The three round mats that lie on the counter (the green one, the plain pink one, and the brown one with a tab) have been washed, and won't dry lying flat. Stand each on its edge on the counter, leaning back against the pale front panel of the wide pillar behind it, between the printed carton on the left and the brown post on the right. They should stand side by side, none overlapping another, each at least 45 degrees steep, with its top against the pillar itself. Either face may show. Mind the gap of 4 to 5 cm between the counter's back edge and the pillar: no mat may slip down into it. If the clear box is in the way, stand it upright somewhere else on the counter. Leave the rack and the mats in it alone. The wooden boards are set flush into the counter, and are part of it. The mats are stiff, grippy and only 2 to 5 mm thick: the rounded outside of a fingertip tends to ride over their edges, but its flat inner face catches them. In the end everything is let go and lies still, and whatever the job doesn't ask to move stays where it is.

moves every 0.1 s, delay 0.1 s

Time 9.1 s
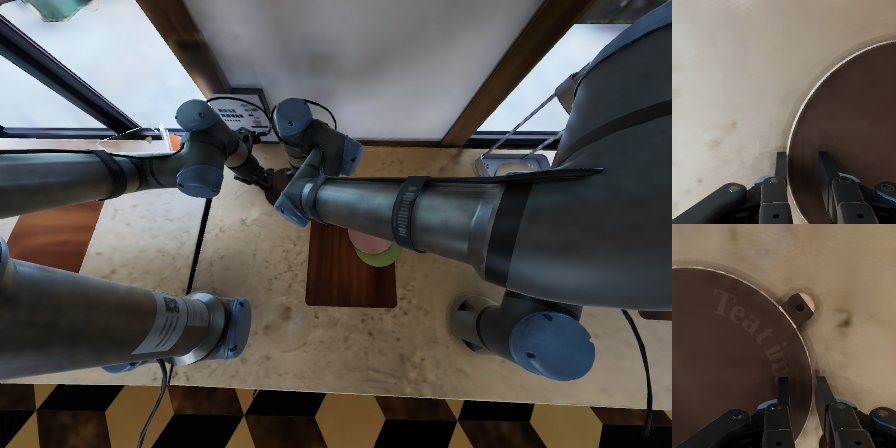C573 R479660329496600500600504499020 L441660330513599500599487499023

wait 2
R500499500500500502500
R501499500500500504500
R501500500500500506500
R501500500500500506500
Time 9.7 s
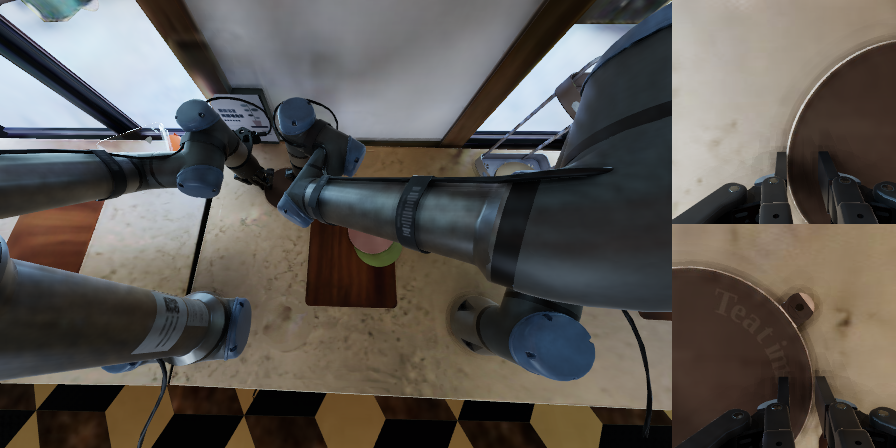C573 R479660329493600500600507499020 L441660330513599500599487499023

R500501500500500505500
R500501501500500505500
R500502501500500503500
hold
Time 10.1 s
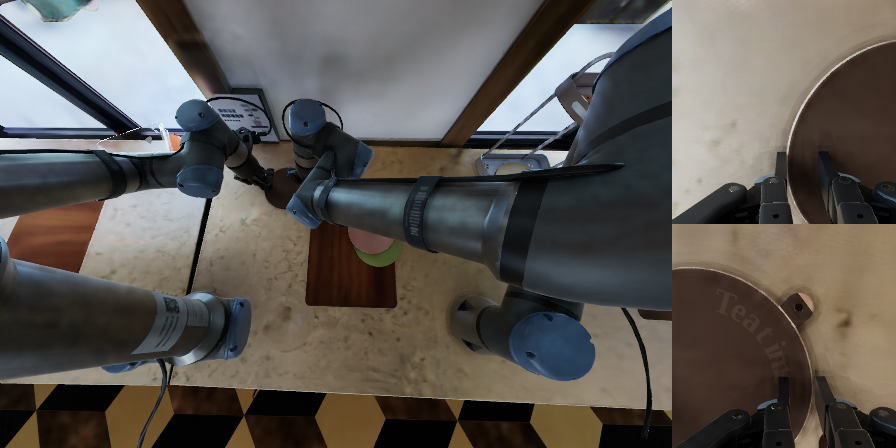C573 R479660329487599500599513499020 L441660330513599500599487499023

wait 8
R499501500
R499502500
R498502500
R498502499
R498501499
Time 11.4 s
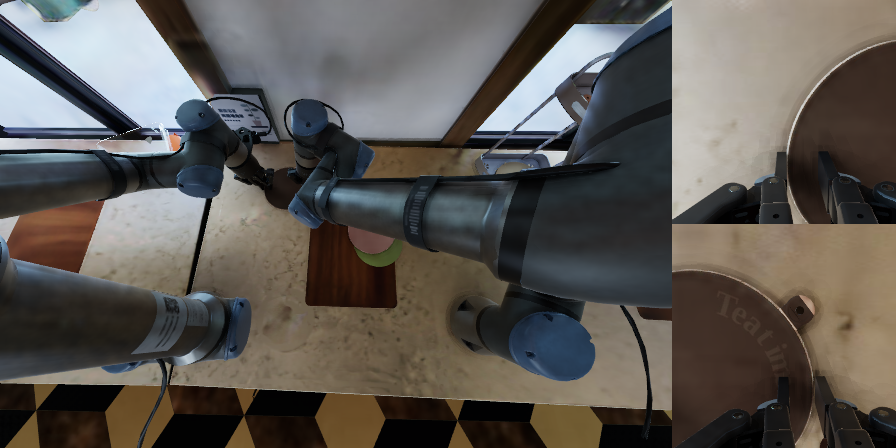C573 R479660330486599500599514499020 L441660330513599500599487499023

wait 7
L501500500
R499500499
L502499500
R498499499 L502498500
R498497500 L502497500500500499500
R497495500500500501500 L503495501
